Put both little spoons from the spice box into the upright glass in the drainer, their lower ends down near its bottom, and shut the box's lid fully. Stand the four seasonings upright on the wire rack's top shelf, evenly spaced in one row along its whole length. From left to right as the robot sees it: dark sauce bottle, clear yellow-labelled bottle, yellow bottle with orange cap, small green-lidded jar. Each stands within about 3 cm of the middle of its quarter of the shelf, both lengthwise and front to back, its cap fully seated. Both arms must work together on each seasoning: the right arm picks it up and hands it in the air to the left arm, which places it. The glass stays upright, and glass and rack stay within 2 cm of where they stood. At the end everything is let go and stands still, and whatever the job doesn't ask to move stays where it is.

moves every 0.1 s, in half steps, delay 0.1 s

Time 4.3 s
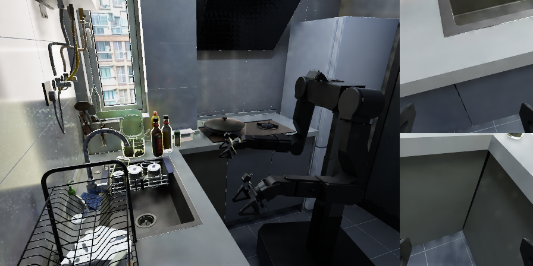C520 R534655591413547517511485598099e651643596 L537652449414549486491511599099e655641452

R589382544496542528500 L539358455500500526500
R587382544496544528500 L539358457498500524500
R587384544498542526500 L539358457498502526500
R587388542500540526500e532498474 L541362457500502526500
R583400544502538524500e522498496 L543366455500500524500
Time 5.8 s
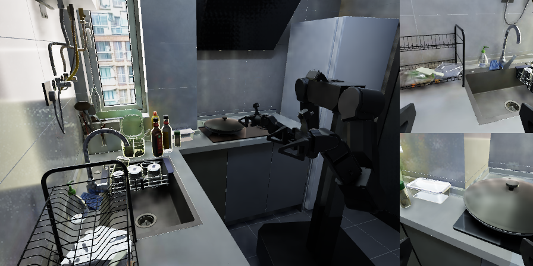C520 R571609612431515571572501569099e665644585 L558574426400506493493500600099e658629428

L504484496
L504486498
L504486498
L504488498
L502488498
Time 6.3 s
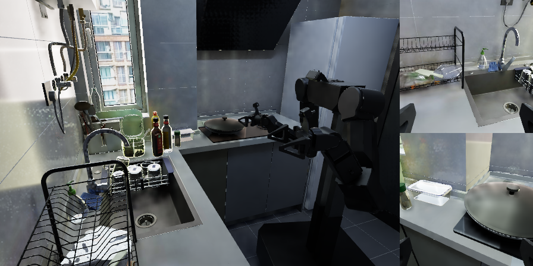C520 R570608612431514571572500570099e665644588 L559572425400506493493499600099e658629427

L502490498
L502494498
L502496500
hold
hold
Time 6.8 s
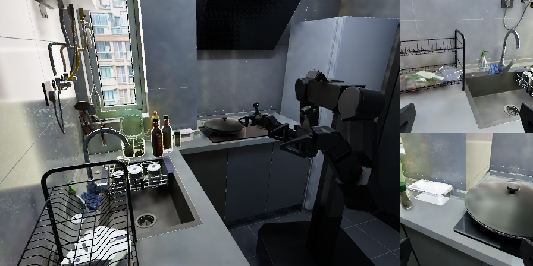C520 R570608612431514571571501570099e664644588 L559571425400504493493500600099e657629427

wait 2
B505500501
B510500503
B515500505
B518500505
B520500506
B520500506
B520500506
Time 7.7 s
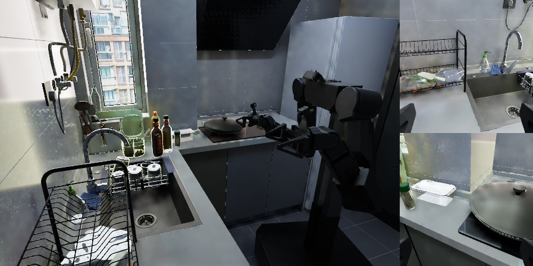C520 R566608610430514570571500571099e660644587 L556571424400504492492500600099e654629427

B520500506
B520500506
B521500506
B521500507
B521500507
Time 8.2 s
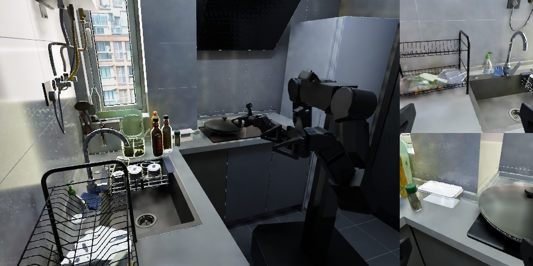C520 R558608608429514569570500572099e653644587 L552571421401504490490500600099e650629426

B521500507
B520500506
B520500506
B520501506
B520501506
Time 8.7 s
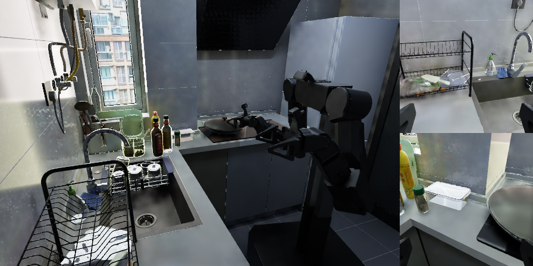C520 R551608606428514568568500573099e646644586 L547571419401504489489500599099e645629425

B520501506
B520501506
B520501506
B520501506
B521501507
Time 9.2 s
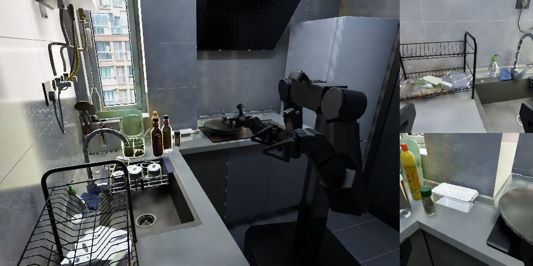C520 R544608603427514567567500574099e639644585 L543571416401504487487500599099e641629424

B521502507
B521502506
B521502506
B520502506
B520501506
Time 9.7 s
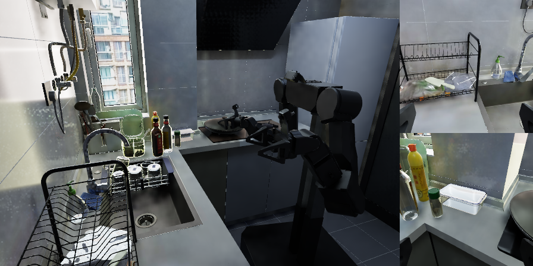C520 R536608600426514565566500575099e632644584 L538571414401504486485500599099e636629423

B520501507
B520501506
B520501506
B521502506
B521502506
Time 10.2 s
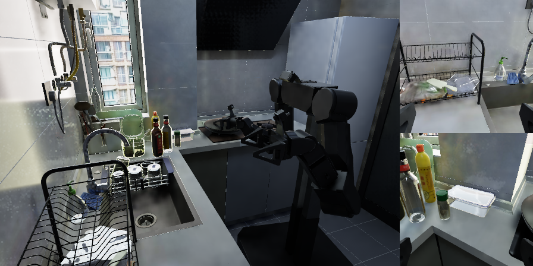C520 R529608598425514564565500576099e625644583 L534571411401504484484500599099e632629422

B521502507
B521501507
B520501506
B520501506
B520501506
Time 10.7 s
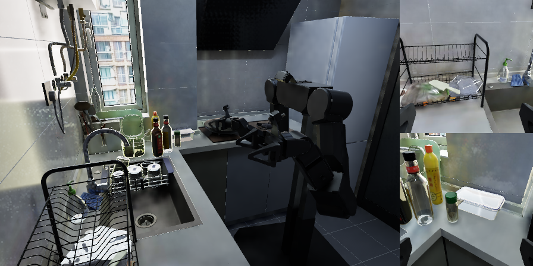C520 R522608595424514563564500577099e618644581 L530571408402504482482500598099e627629421

B520502506
B521502506
B521502507
B521501507
B521501507
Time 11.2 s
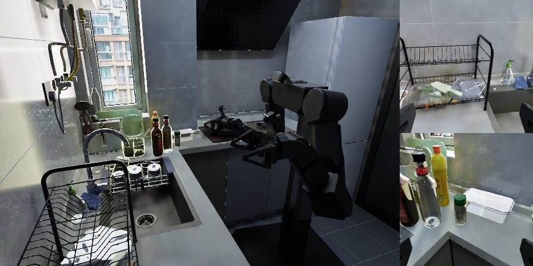C520 R515608592423514562562500578099e611644580 L526571405402504481481500598099e623629419

B520501506
B520501506
B520502506
B520502506
B521502506
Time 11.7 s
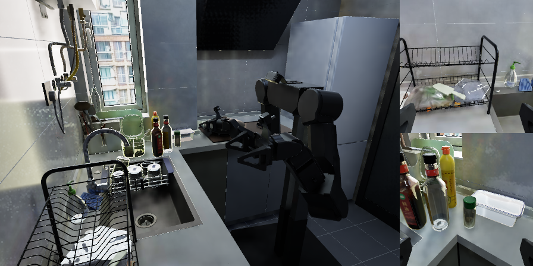C520 R507608589422514561561500579099e604644578 L522571402402504479479500598099e619629418

B521501506
B521501506
B521501506
B520501507
B520501507
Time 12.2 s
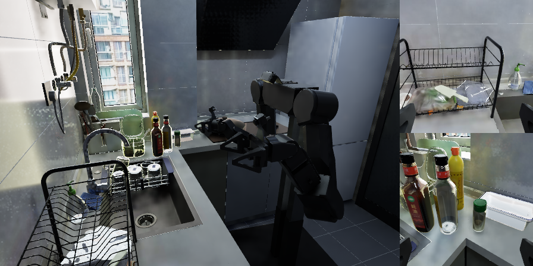C520 R500608585421514559560500580099e597644576 L517571399403504478478500597099e614629416

B520502507
B520502506
B521502506
B521501506
B521501506
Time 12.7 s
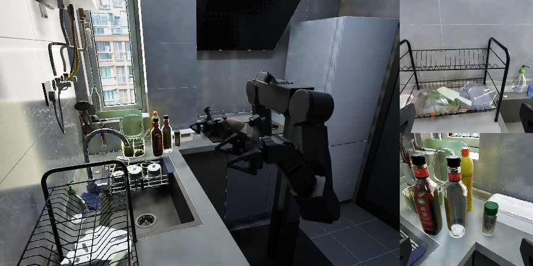C520 R493608582420514558559500581099e590644574 L513571396403504476476500597099e610629415

B521501506
B521501506
B520501506
B520501506
B520501506
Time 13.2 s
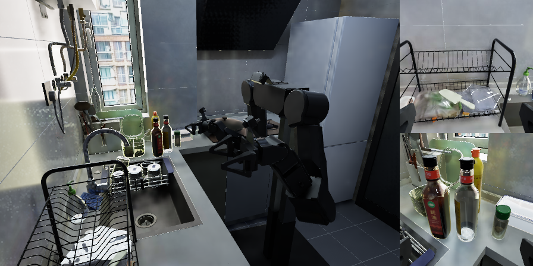C520 R486608578419514557557500582099e583644572 L509571393403504475475500597099e606629413

B520502507
B521502507
B521502506
B521501506
B521501506
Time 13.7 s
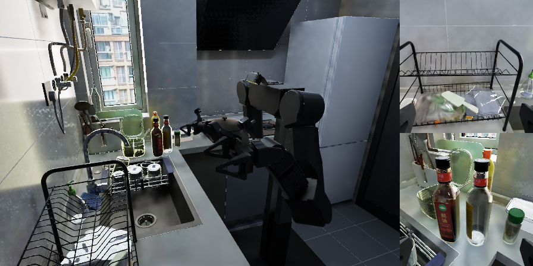C520 R480608575418514555556500583099e577644570 L505571390404504473473500596099e601629411

B521501507
B521501507
B521501506
B520501506
B520502506
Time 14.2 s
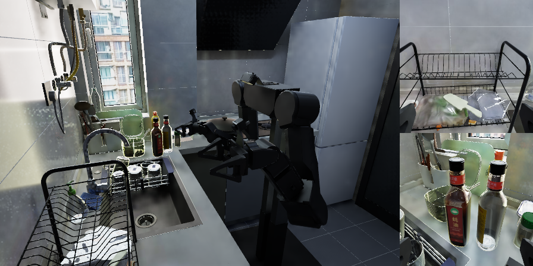C520 R473608571417514554555500584099e570644568 L501571386404504472472500596099e597629410

B520502506
B520502506
B521501507
B516501505
B511501503
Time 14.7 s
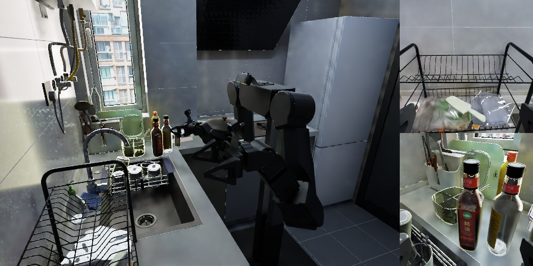C520 R466608567416514553553500585099e564644566 L498571383405504470470500595099e593629408

B506501501
hold
hold
hold
R503500511
R505498523501496498500
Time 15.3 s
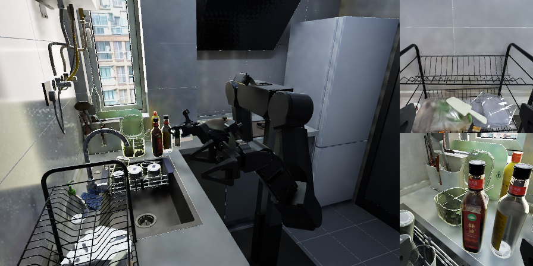C520 R464608566416514553553500585099e562643567 L496571382405504470470500595099e592629407

R513492550499492497486
R526490577499490496486
R535482603504488495477
R537478615504486495485
R523478612505490497482
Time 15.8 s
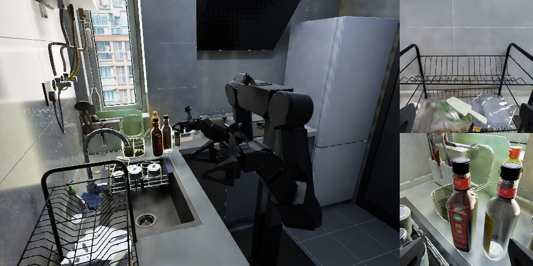C520 R467608580411521541543503590072e566636587 L496571382405504470470500595099e592629407

R509482599505492497491
R484492570503496499495
R474500555507502498500
R471512531
R476512522
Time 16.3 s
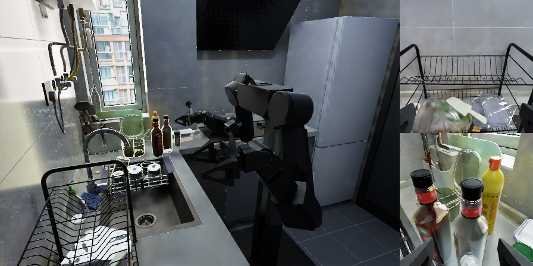C520 R466606598409522536537500593058e573622610 L496571382405504470470500595099e591629407

R484502510
R491500508
R496498507
R496498507
R496498505
R494500505
R494500505
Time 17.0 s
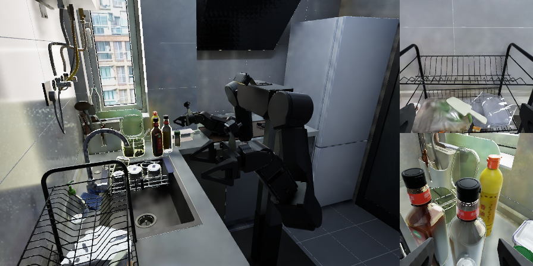C520 R464607599409522537537500593058e571622611 L496571382405504470470500595099e591629407

R497500503
hold
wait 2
R487502507
R473504512
R445508527
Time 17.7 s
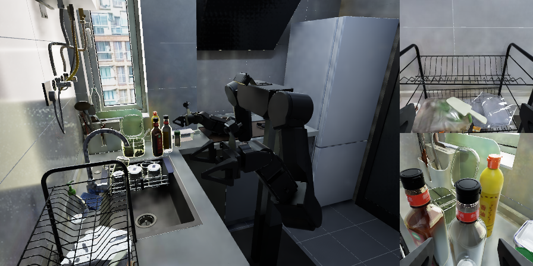C520 R462607600410522537537500593058e569622611 L496571382405504470470500595099e591629407

R428514536
R427516540
R434518536
R455516523
R472514516
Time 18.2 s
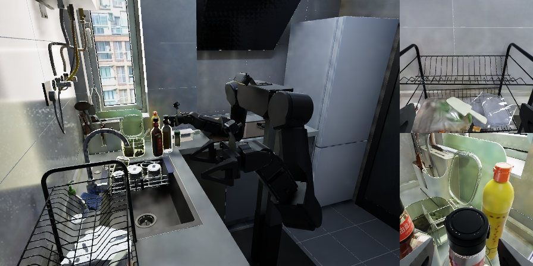C520 R446610607409521537538500593058e558622613 L496571382405504470470500595099e591629407

R488510505501498498460
R496506501501498498460
R500500500500500500460
R502500501500500500472
R503500499500500500472
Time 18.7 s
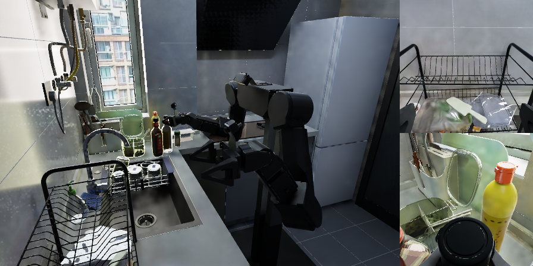C520 R444611608409522536537500593029e556622613 L496571382405504470470500595099e591629407

R502500501500500500472
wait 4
R503488497 L498504506500504500500
R506474495 L496506513500508500500
R521440479502492501490 L491516529501516498500
R535406463503482505490 L487524542501522496500
R555378433503466509490 L481538559502530494500
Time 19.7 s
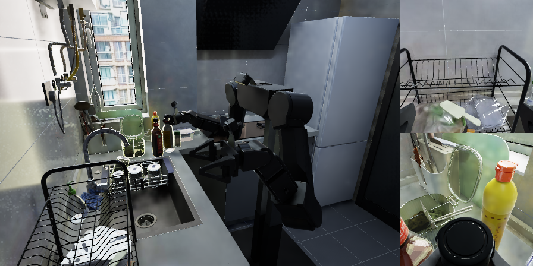C520 R446607607409526534535500594029e556620615 L495570386403502477477500597099e592629407

R569384413504456508490 L474550576502540492500
R560416383504452508490 L470558581503544490500
R541440364503450509490 L471560579501544490500
R521470347500448506490 L470562583501544490500
R511482344503450505490e447524483 L470562583503544490500
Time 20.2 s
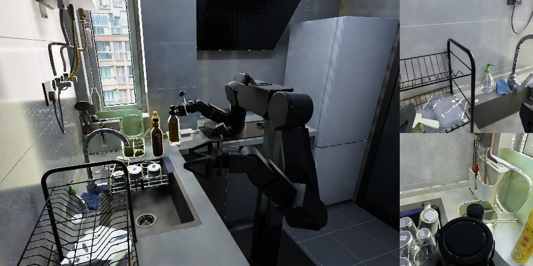C520 R457591582403524498498501600029e559613622 L489577407401503514514503599099e594628406

R506482342500450506490e429534471 L469562585503544490500
R506482347496452507490 L468558582500544492500
R509490346494452505490 L468548582502546494500
R510492344497450503490 L465544579502544494500
R507490345497450503490 L465548579500542494500
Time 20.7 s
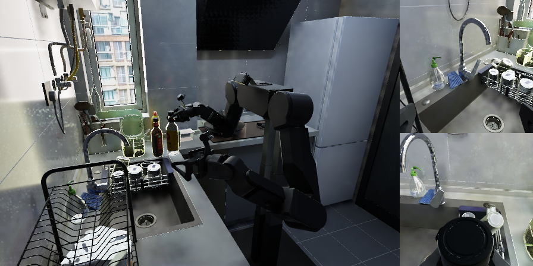C520 R459590545412524458457499590029e543618617 L483589430415507552553502585099e589626402

R503494350497452503490e407534431 L466548582500544494500
R501498349496454501490e408536419 L468542576502542492500
R501498349494454498490 L467538571504536493500
R501496351497452501490 L472534562504530495500
R498496355497454501490 L478532558504528495500
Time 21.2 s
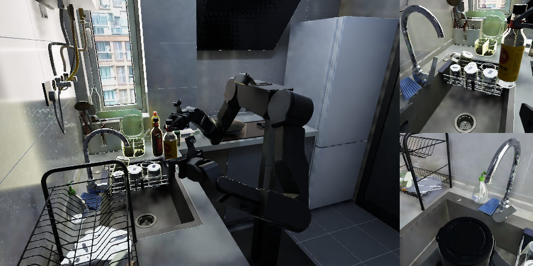C520 R461591507438523425423499563029e520623601 L477598448439511578579502561099e574623399

R498498367498460499490 L480524544501522496500
R499498378498464499490 L482518536503518497500
R500496401497470501490 L488512525503512497500
R496494419497476501490 L490510518503508497500
R497494444498486499490 L494504511
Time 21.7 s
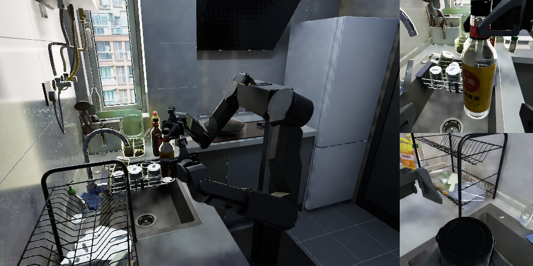C520 R462592479466523409406500535029e503623585 L474603457452512587588501548099e565622400

R499492462497490501490 L495502509
R503490478497494501490 L498502508
R502488488 L498500508
R503484490 L498500506
R505482491
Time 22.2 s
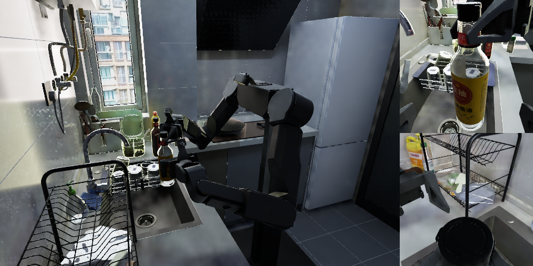C520 R462593474471524407405501530029e500622581 L474603458454512588588500547099e564622400

R505482491
R503482490
R505486491
R504494495
R503496499
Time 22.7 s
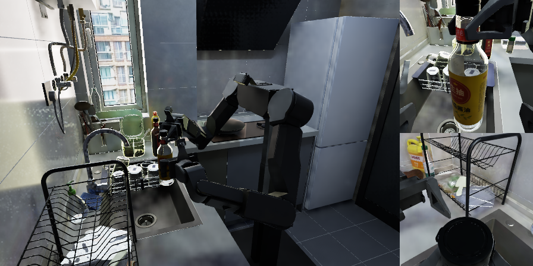C520 R462591473471522407405501530029e499622580 L473603458454512588588500547099e563622401

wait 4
L494504511
L489508522
L475518547
L466526563
L462522574
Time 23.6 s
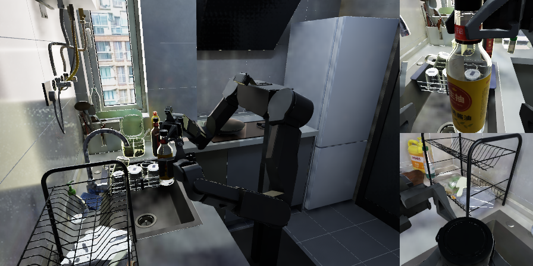C520 R462591473471522407405500530029e499622580 L470606464454512588588501547099e560624405

L463518572
L467512559
L472508550
L480508531
L487506521
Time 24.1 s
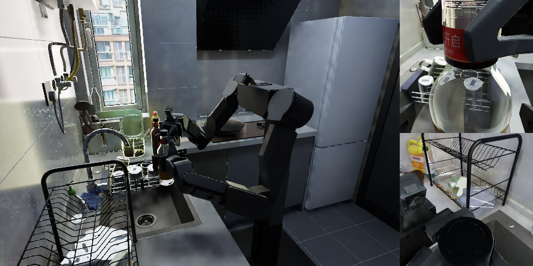C520 R462591473471522407405500530029e499622580 L462609480454511588589500546099e551629417

L492506506498498499460
L497504501498498499460
L500504500498498499460
L499504497498498499460
L499504496498498499460
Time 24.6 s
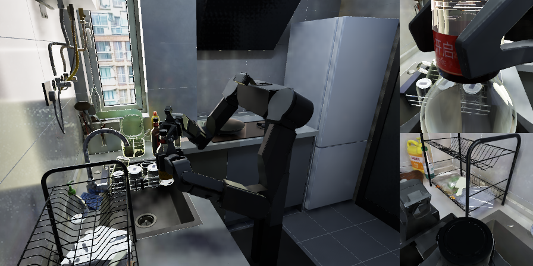C520 R461591473471522407405501530029e499622580 L461609482454510588589500546062e550629419

L499504496498498499460
L499504496498498499460
R502502501500500500535 L499504496
R502502501500500500535 L499504496
R503502503502500501531 L499504496
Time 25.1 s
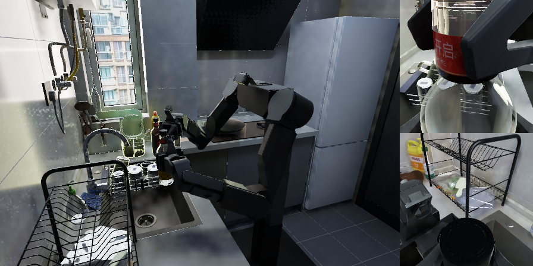C520 R462590473471521407405500530042e499622580 L461609481454512588588500547062e550629419

R496508505503502499510 L504496501
R498506518 L504494501
R502506534 L504496501
R513508573503506499500 L509494490
R516514608505510497500 L515490478
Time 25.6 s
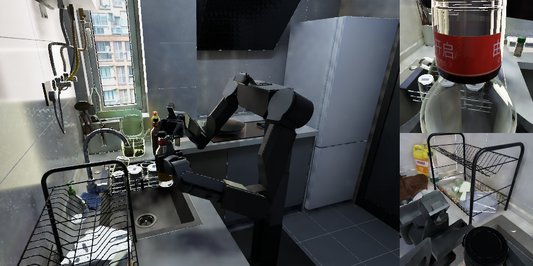C520 R464587476472519406404499528062e501622583 L460610481453512588588499547062e550629418

R512532636506532495500 L522482444499494502490
R502534645505554497500 L525476416497488501490
R512536647503560497500 L518456384497472501490
R515532643503560497500 L510440369499462504490
R509530643501560496500 L512428370500462506490
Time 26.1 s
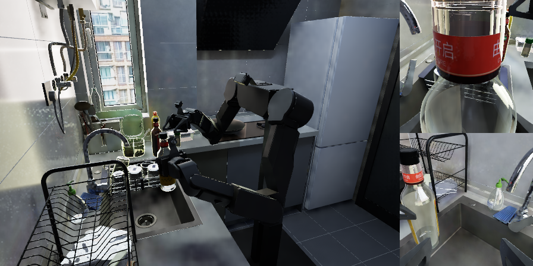C520 R464591508439520423421500562062e523623603 L464605463443513581582498558062e558627409

R510532642503560497500e642512528 L511430371498462506490
R506536645503562497500e639514511 L510430369499460504490
R508536641497564495500 L513430368499460504490
R505538642501564492500 L512432370496462505490
R505536642500562494500 L510432369497460503490
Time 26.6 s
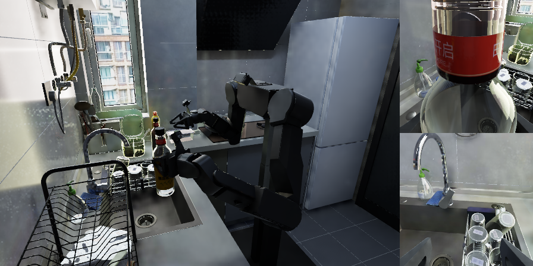C520 R464595544407519467466499594062e553626607 L465589431419512557557499582062e569623400

R503536644502562494500 L509430366499460504490
R502544645501564492500 L510426369499460504490
R478546627501554492500e525518466 L509422366496460505490
R456552612501542490500e494518473 L509412365494460506490
R439544581502528494500 L509414360496458505490
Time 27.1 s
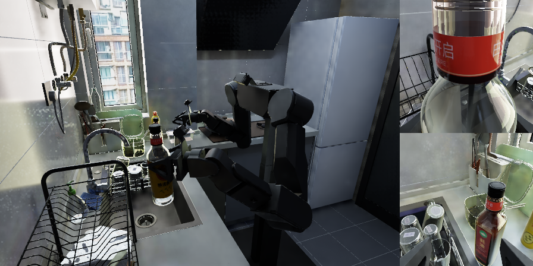C520 R463600575403519514515501599062e566630601 L466576400405513527527498596062e573617393

R432530556503516497500 L506418357498458506490
R450528532502508494500 L499424357499458504490
R467522525502504494500 L494426355499458504490
R484514518 L461438370499462504490
R491510516505504497500 L431452381501466503490
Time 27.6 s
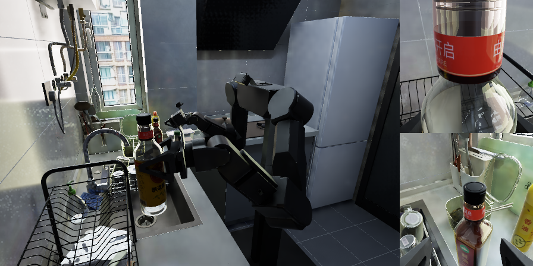C520 R452605583405520523524502597062e559632599 L465560368401512491491501600062e568608386

R496508513 L392480417504478501490
R494510511 L371504442504484499490
R497510510 L367522462506490495490
R497510510 L376520467506492495490
R498506508 L414530468505492497490
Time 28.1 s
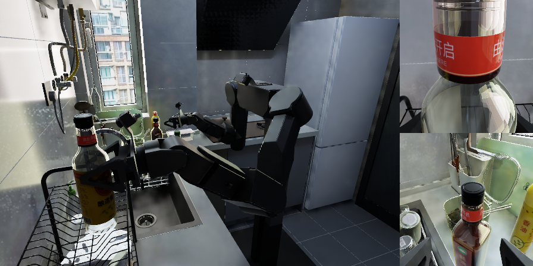C520 R451605584405520524524501597062e558632599 L440558350404510473473502596062e549596385

R498504506 L440544477504494499490
R499502504 L470566488
L484570497
L496554501
L497546501
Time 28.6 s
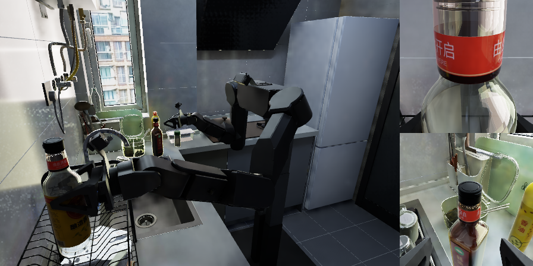C520 R451605585405521524525500597062e558632599 L430568346405510470469500595062e542594387

L497536501
L497528503
L495518503
L495512503
L497512503501500498518
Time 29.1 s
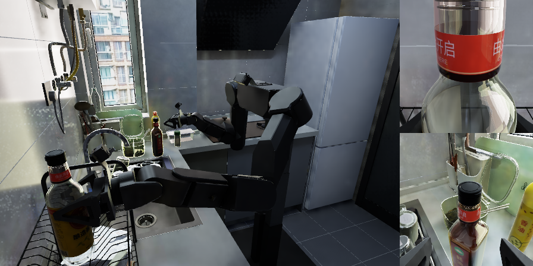C520 R451605585405520524525500597062e558632599 L430573345405509470469500595062e543596388

L499512504501500498518
L497512503501500498516
L496514505
L497514503
L497514503
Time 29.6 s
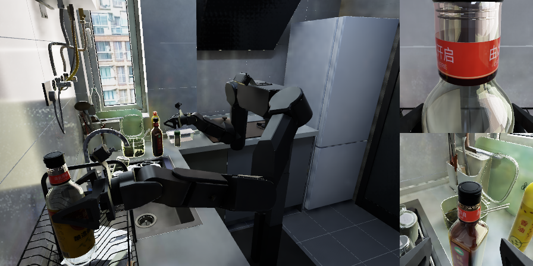C520 R451606585405521524525500597062e558632599 L430573345405509470469500595078e543596388

L499514504
L499512502
L500510500
hold
hold
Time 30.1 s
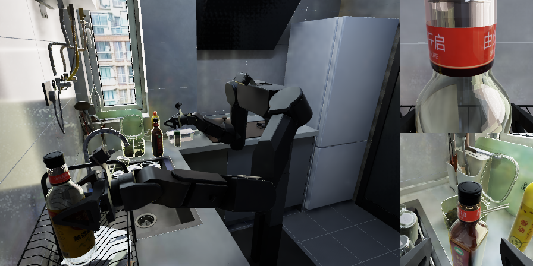C520 R451606585405521524525500597062e558632600 L430574346405510470470501595078e543597388

hold
R486504504 L511498504
R472506510 L523496507
R443510520 L551488516
R421508525 L574476517
R419512529 L579466515
R427514525 L570462510496498505500
